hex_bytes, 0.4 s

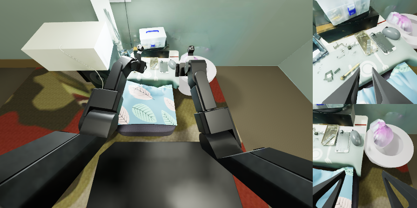R 165 411 458, 0 74 67, 100 -1 0, 87. L -86 440 535, 36 67 65, 88 0 -48, 29. Base. Camera 514, -1 87 50, 100 1 0

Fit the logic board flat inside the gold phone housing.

80080080080080080020B800800800800800800B378DA77D7FE
